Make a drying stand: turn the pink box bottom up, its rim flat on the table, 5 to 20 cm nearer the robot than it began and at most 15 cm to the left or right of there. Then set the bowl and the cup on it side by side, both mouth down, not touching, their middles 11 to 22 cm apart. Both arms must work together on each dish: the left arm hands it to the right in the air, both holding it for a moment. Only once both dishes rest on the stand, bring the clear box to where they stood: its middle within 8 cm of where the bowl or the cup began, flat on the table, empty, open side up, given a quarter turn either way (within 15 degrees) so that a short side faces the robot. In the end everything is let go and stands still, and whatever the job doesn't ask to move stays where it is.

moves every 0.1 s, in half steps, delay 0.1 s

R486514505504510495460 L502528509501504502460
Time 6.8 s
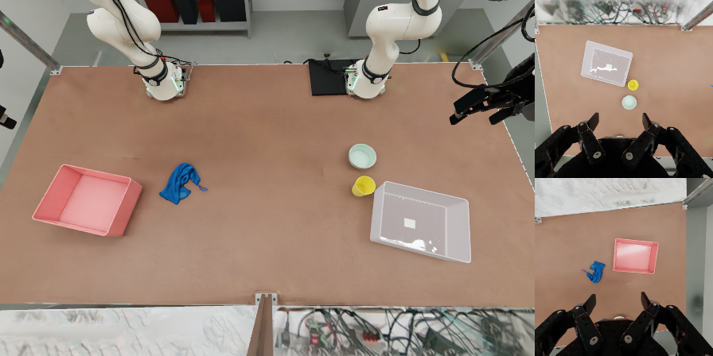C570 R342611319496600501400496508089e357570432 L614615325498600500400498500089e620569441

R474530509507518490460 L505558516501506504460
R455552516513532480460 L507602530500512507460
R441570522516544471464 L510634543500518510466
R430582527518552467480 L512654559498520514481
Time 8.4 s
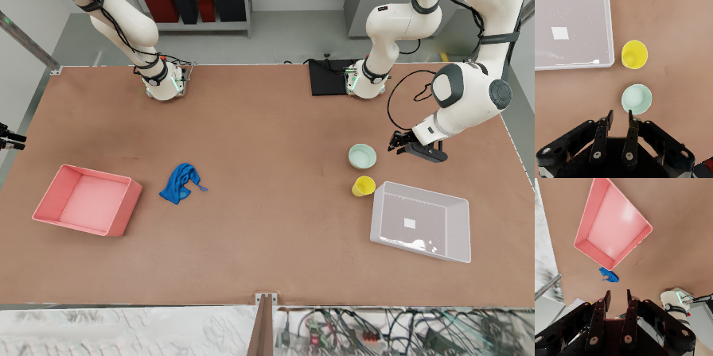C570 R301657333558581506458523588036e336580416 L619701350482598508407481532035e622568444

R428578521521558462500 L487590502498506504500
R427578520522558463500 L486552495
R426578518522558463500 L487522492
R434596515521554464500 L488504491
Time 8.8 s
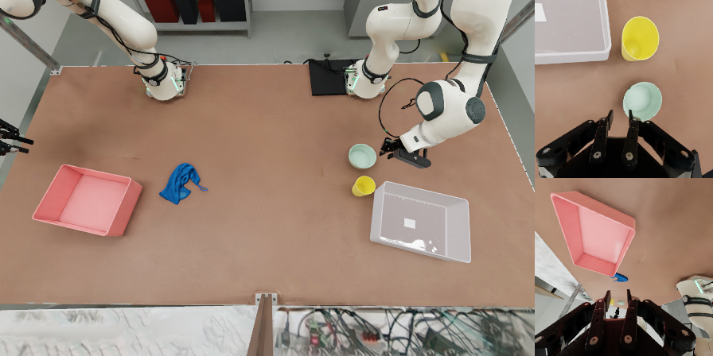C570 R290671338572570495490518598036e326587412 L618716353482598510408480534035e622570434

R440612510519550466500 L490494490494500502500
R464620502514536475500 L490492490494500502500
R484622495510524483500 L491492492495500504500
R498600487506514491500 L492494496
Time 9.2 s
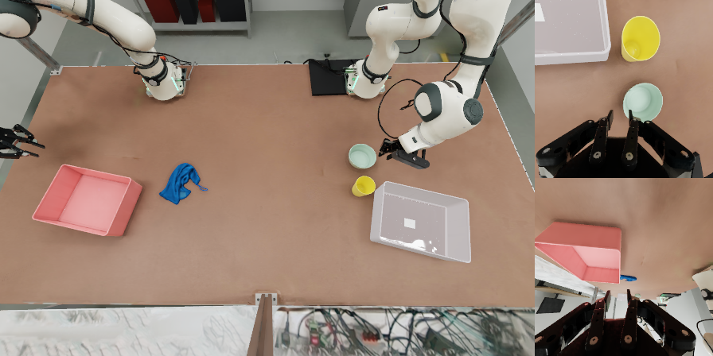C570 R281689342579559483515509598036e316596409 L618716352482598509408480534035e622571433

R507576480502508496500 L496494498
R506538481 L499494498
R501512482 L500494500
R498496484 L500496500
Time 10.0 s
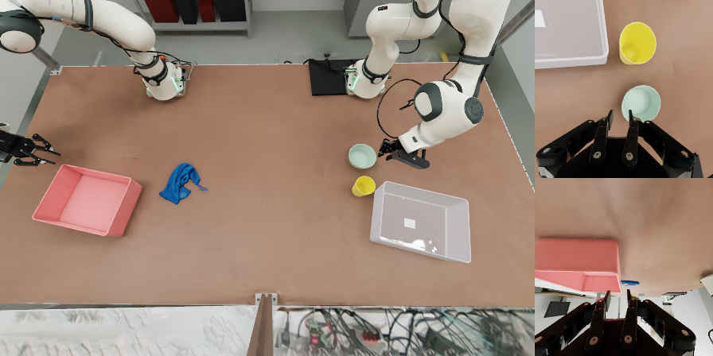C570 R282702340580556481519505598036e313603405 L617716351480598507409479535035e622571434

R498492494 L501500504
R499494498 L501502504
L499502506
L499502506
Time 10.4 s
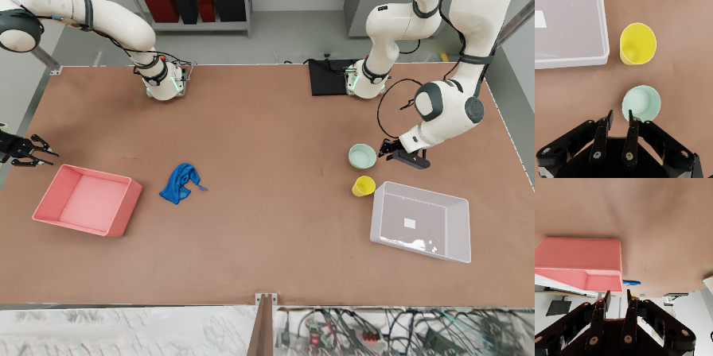C570 R282701339580557480520507598036e313603405 L617716351480598507408479534035e622571434

L499502506
hold
hold
hold
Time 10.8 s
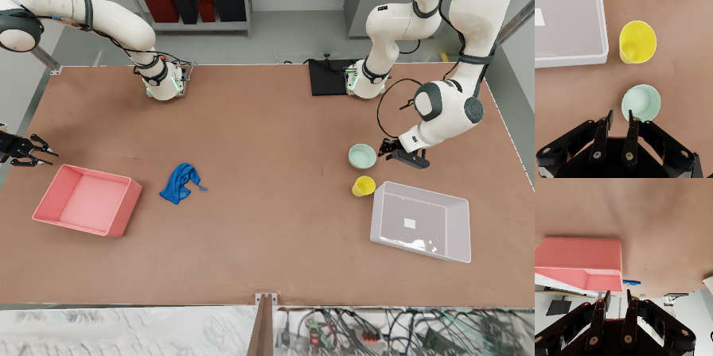C570 R282701339580557480520507598036e313602405 L617716351480598508409479534035e622571434

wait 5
R516530498
R532558493
R547576490
R555584486
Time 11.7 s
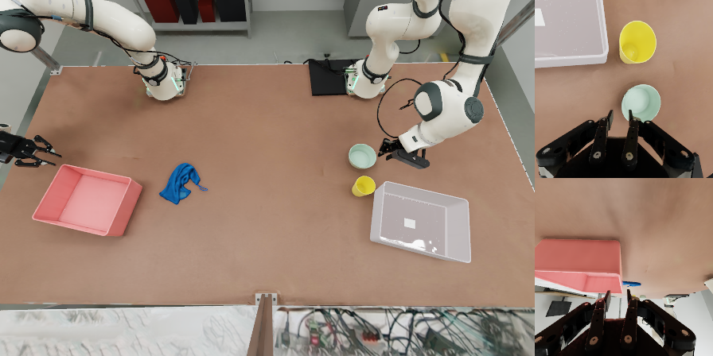C570 R283705339579557479520507598036e314603404 L617716351480598507409479535035e622571434

R549574486
R539562486
R523536488
R510516490
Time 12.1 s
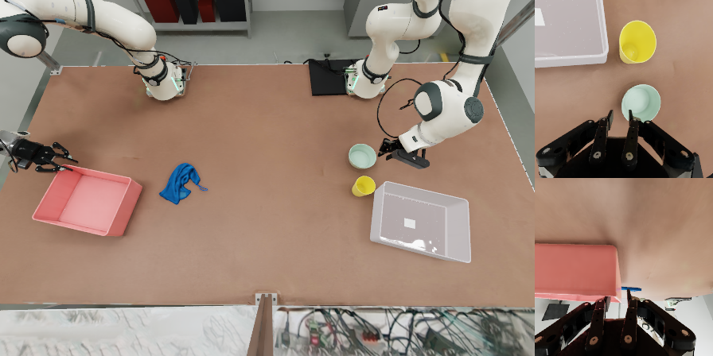C570 R291716338579558481520506598036e316604401 L617716351480598508409479535035e622571434

R501504492
R500498493
R500498493
R500498493
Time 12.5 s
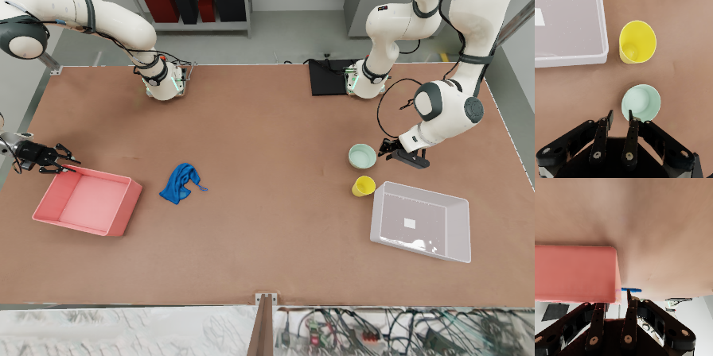C570 R292718338579557480520506598036e316605401 L617716351480598508409479535035e622571434

R499500496
R499500496
hold
hold
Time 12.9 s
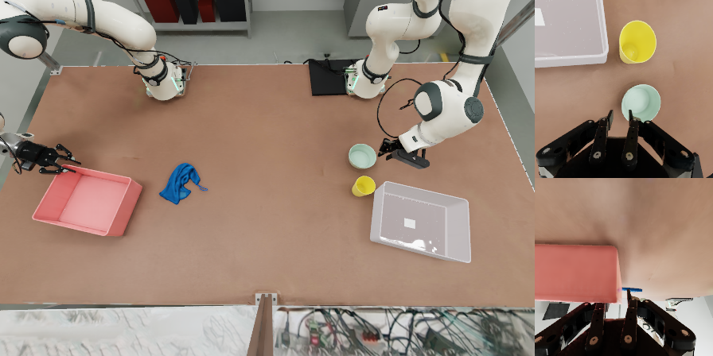C570 R292718337580557480520507598036e316605401 L617716351480598508409479535035e622571434

hold
hold
hold
hold
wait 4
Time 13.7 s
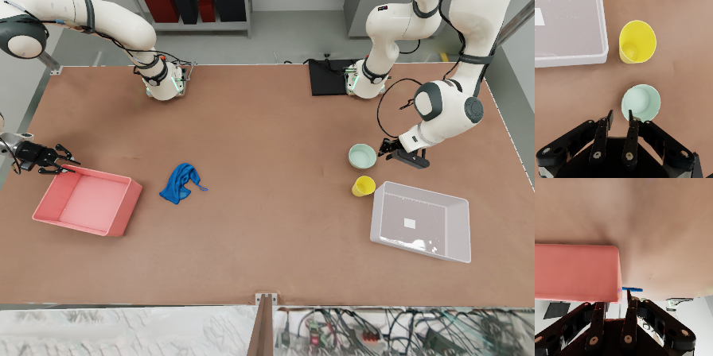C570 R292717337580557479520507598036e315605401 L617716351480598508409479535035e622571434

hold
R498502501503500500464
R498502501503500500464
R498502501503500500465
R500502503503500500481
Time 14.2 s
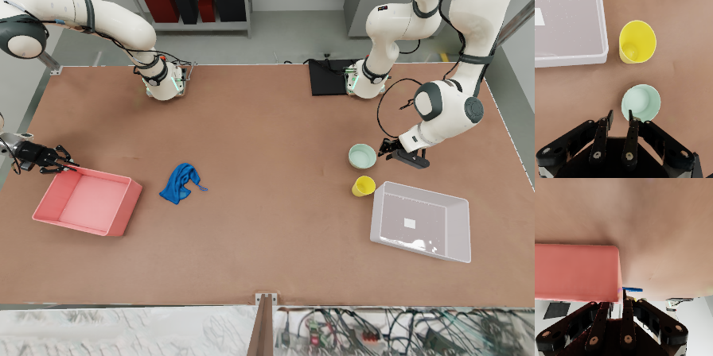C570 R292717337580557479520507598013e315605401 L617716351480598508409479535035e622571434

R500502503503500500494
R500502503502500499494
R500502503502500499495
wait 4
R500472503502500503494
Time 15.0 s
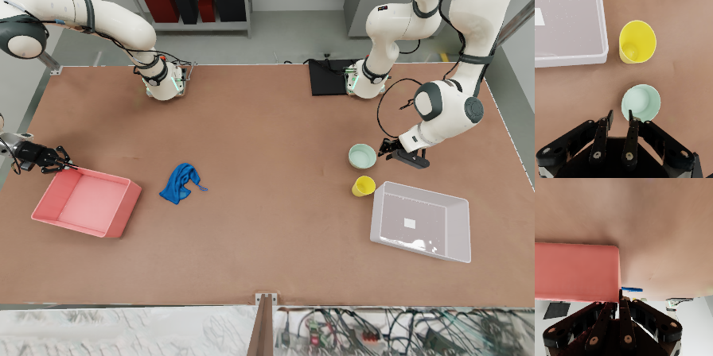C570 R292717337580557479520507598006e316605401 L617716351480598508409479535035e622571434

R500442503502500506495
R498398504503500518495
R498356507506498528495
R495332514507498542495
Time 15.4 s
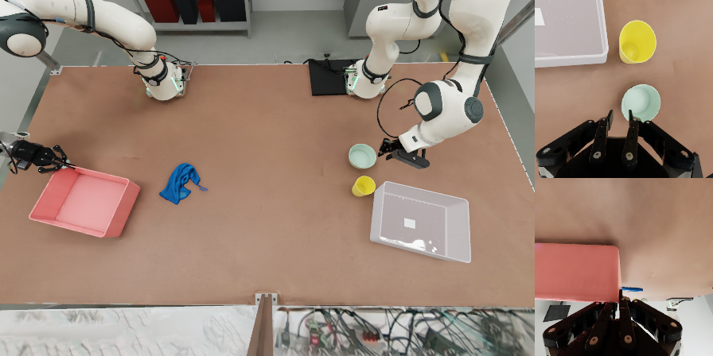C570 R290713337578560481520505598006e317602402 L617716351480598508409479535035e622571434

R499324518506498551495
R501340532502498553494
R504360545501498552494
R495382556502498549494
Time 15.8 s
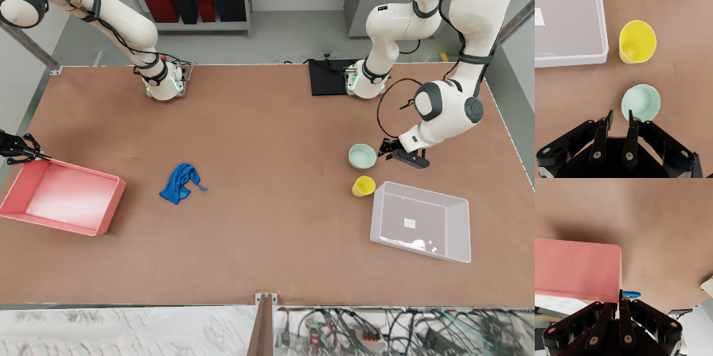C570 R284692337560579487517503598006e329587410 L617716351480598508409479535035e622571434

R488398564502496549494
R478410567502494549494
R473416568500494550494
R470424567500492550494
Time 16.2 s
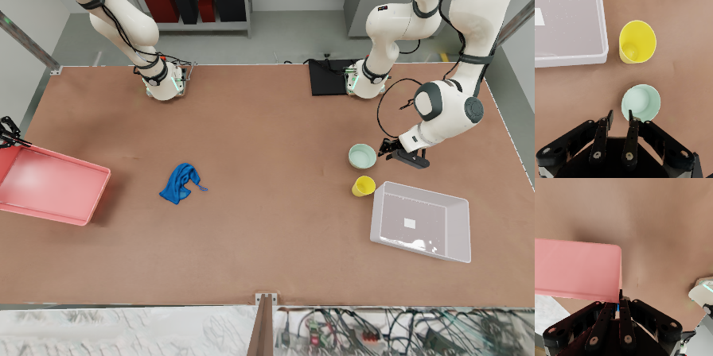C570 R277678345536593494515501599006e338576423 L617716351480598508409479535035e622571434

R469430568499492548494
R469442568497490550494
R468454567497490550494
R469470566497490550494
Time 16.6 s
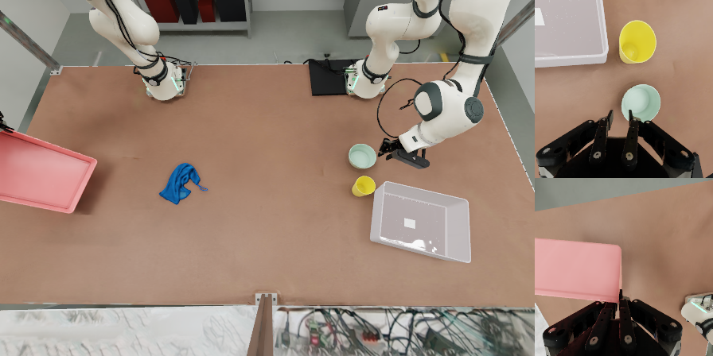C570 R266669354509600500512499599006e343571435 L617716351480598508409479535035e622571434

R473482560497488550494
R478494554497488550494
R483502548496486551494
R491512542496486551494
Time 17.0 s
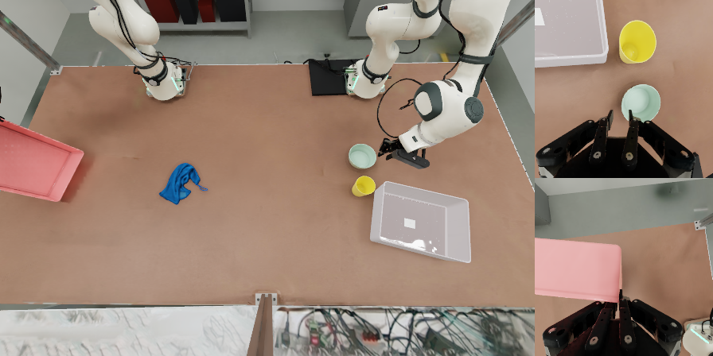C570 R256667364482598504510497599006e347568445 L617716351480598508409479535035e622571434

R496518538496486551494
R530522527496486551494
R560522517497486550494
R601516504497486550494
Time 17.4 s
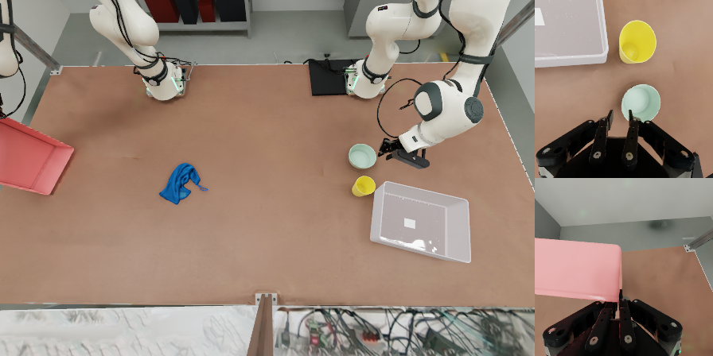C570 R250672370455589508509496599006e350567451 L617716351480598508409479535035e622571434

R626510495496486548494
R646506491497486550494
R652508496500486550494
R658514501503488550494
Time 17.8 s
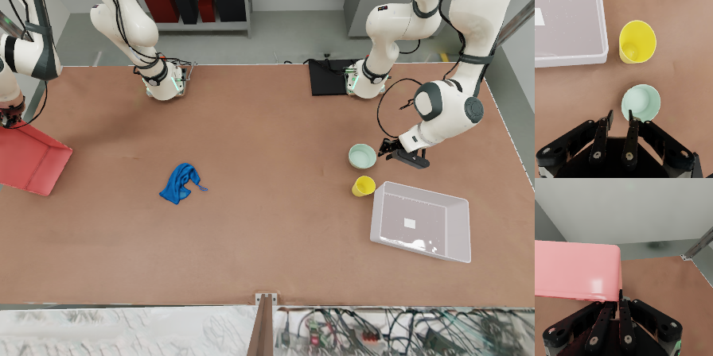C570 R264674368433573508508497600006e355567455 L617716351480598508409479535035e622571434

R660516503503490550494
R664520502504490552494 L494528502
R663524500505490554494 L487556502
R653534497508492554494 L484580505
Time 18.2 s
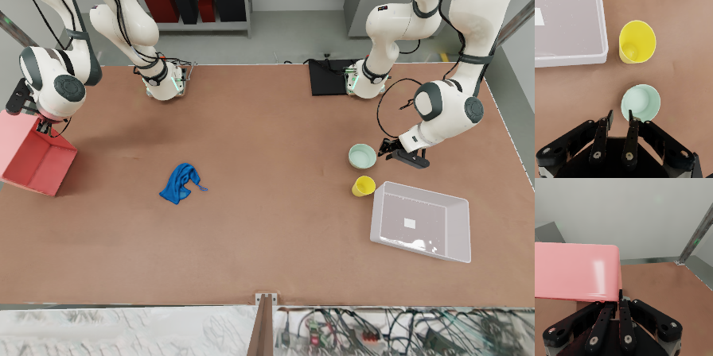C570 R286678367416554508508497600006e361567453 L617716352480598508409478534035e622571433

R644546492508492554494 L481600502
R628562491510494550494 L482602499
R620572490510498547494 L482594496
R596566491509500538494 L487568492
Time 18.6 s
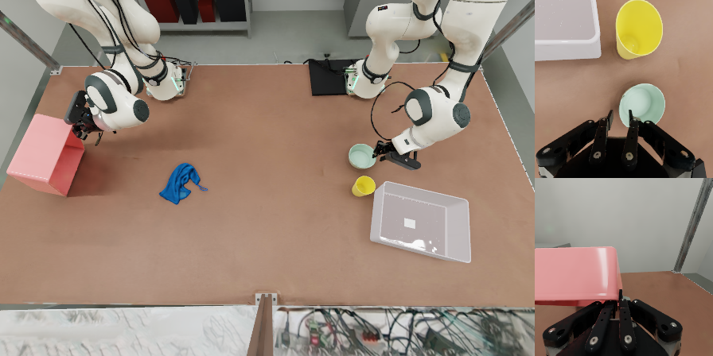C570 R308683366404529505505498600006e363569437 L615726354479597508409477534035e621573428

R577560490508502531494 L492544489
R548540494508502517494 L494526485
R527522500508502507494 L494516482
R512506506506502501494 L494514485
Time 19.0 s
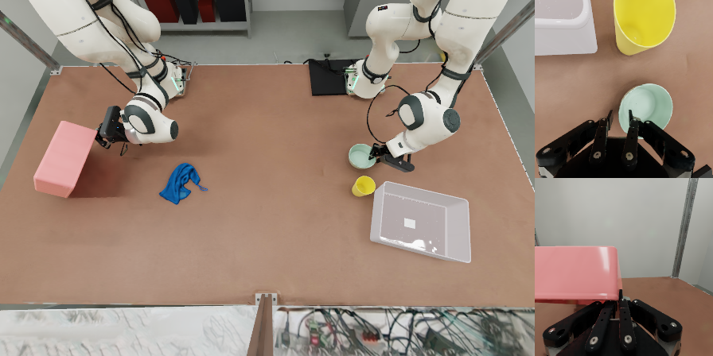C570 R318692364401512506506497600006e365578414 L614731354480598508409478534035e620575422

R506498511 L496514491
R504496515 L498512497
R504496515 L500508500
R504496515
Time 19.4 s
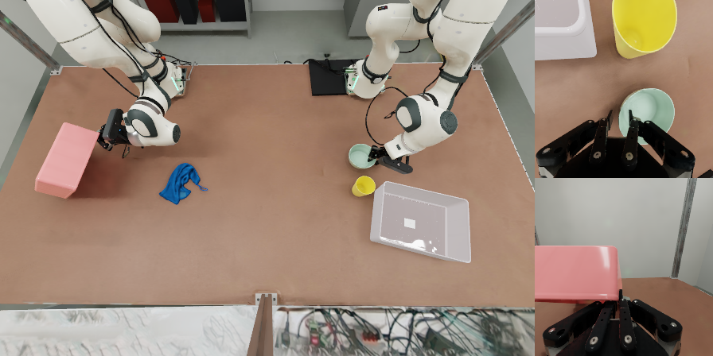C570 R319693363401511507506496600006e365579411 L613733353480598508409479535035e620576421

R504496515
R502496513 L500496500
R503494510 L501496502
R500494507 L501496502
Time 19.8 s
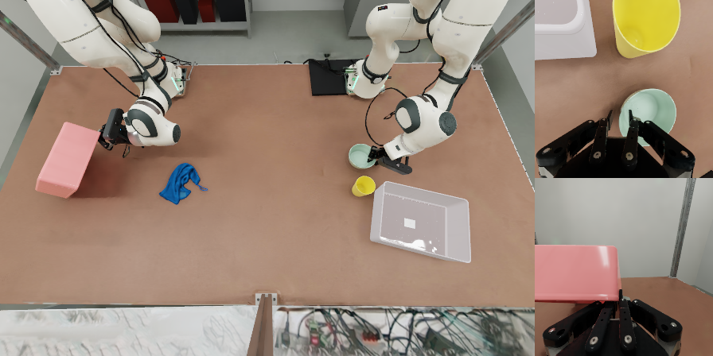C570 R320693364401512508507496600006e365579411 L613733353480598508409479535035e620576420

R499494506 L501496502
R498494504 L501496502
R498494501 L501496502
R499496498 L501496502
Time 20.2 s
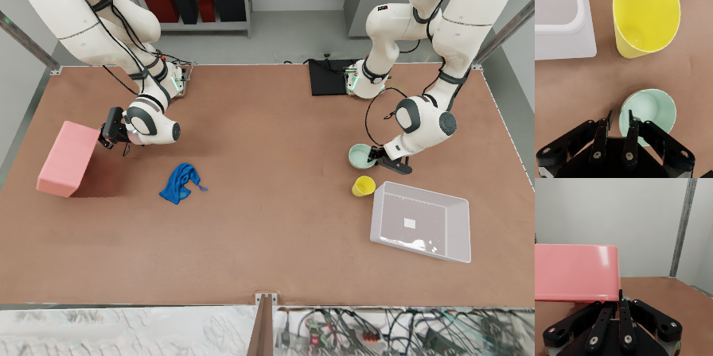C570 R320693365401513507507494600006e365578413 L613733352480598508409479535035e620576420

R500496497 L501496502
R499498496 L501496502
R499498496 L501496502
R499498496 L501496502
R499498496 L501496502
R499498496 L501496502
R499498496 L501496502
R499498496 L501496502
R499498496 L501498504
R499498496 L501500504
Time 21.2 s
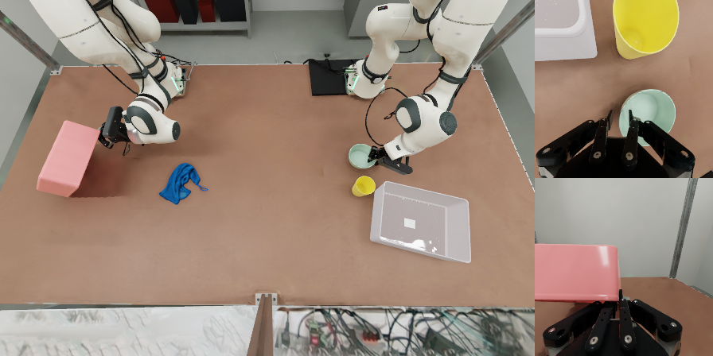C570 R320692365401513507506494600006e365578413 L613733352480598507409479535035e620576420

R499498496 L501500504
R499498496 L501500504
R499498496500498503540 L501500504500502500464
R499498496500498503540 L501500504500502500464
R499498496500498503540 L501500504500502500467
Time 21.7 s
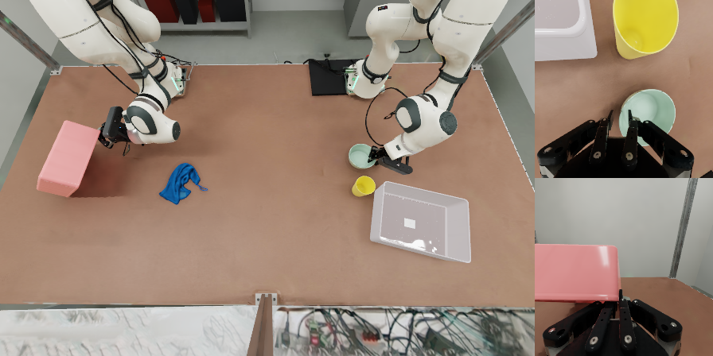C570 R320692365401513507506494600012e365578413 L613733352480598507409479535025e620576420

R500504497500500500540 L501500502500500500483
R500506497499500498533 L501500502500500500495
R499508498500500497520
R499508498500500497507
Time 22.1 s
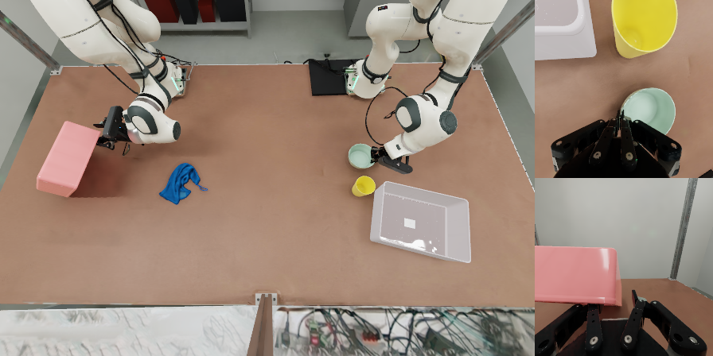C570 R320691365401511506506494600060e366578413 L613733353480598507409479535004e620576421

R499508498
R499508498
R499508498
R499508498
R499506498
R497504500
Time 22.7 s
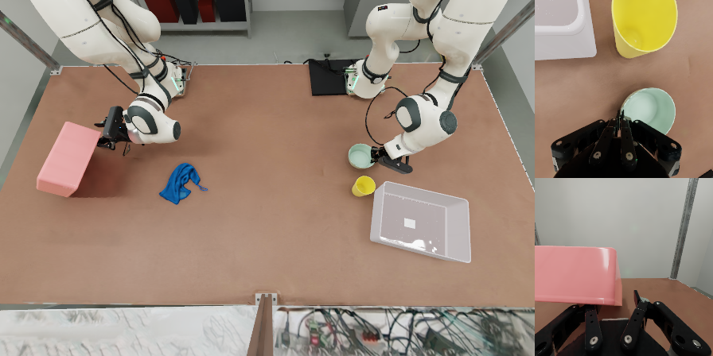C570 R320692365401512506505494600064e366578413 L613733353480598507409479535004e620576421

R497504500
R520520500496504495500 L500474500
R544538499494506489500 L497448500500502503496
R569558498491510484500 L490406500496504508496
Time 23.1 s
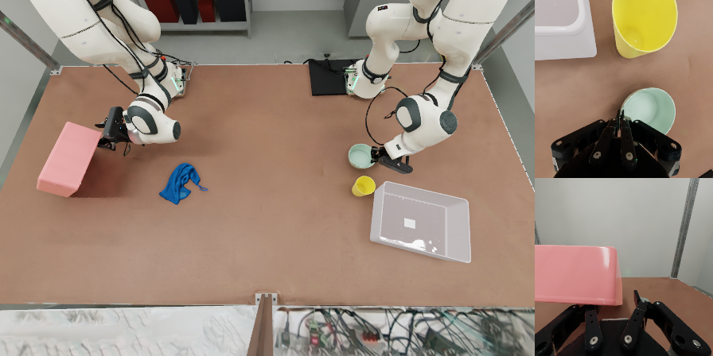C570 R320693364401514506505495600064e366578413 L613732353480598507409479535004e620575422

R592572503490512483500 L483372500492506513496
R598586504491512482500 L456350495488512524496
R595596506494510479500 L431342494484516535496
R585600506497508480500 L389372486481518544496
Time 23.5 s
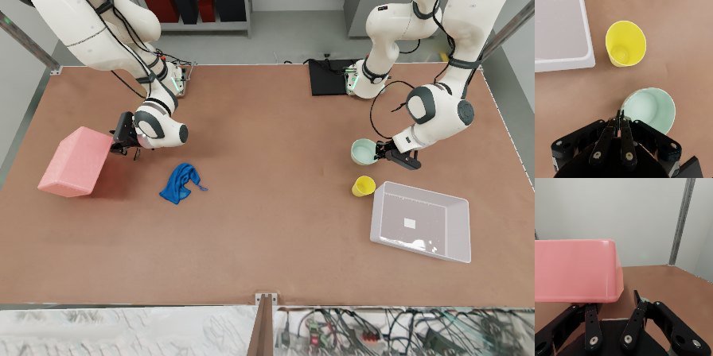C570 R331703362403524508508498600064e368581409 L610717351472596505412473539004e621571432

R575598506496506481500 L358410477479520548496
R558584507495506484500e576530488 L337444470477522550496
R546572508496506485500 L324464465479524548496
R534560509496506488500 L322470459480524550496
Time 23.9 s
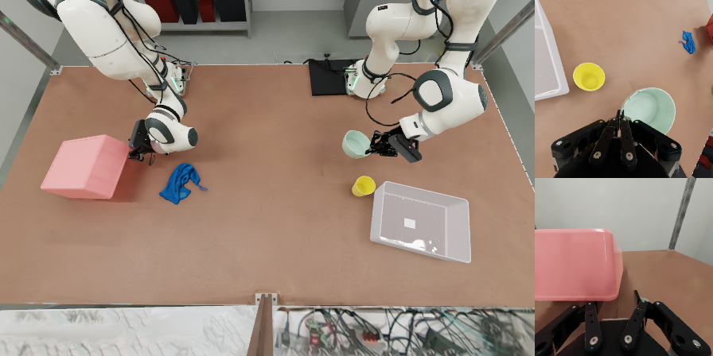C570 R341718361407536508508499600064e378586405 L590701348448585497426457551004e620569442

R527558512498508487500 L322470449481524552496
R521556512498508487500 L324472442481524552496
R520556513499508488500 L323476438481524552496
R522556513499508488500 L320478437481524552496
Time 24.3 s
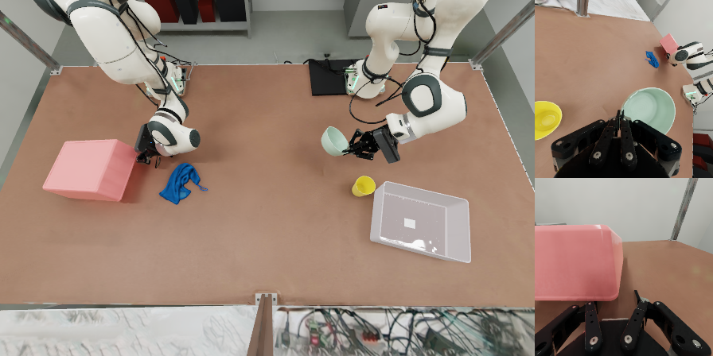C570 R344727361410544507507499600064e383588404 L565694344426568494446446565004e618570437

R525556514497506490500 L318480437481524552496
R536546511498506491500e546524498 L318480437481524552496
R544534509499506496500 L319480439481524554496
R553518508 L317480440481524554496
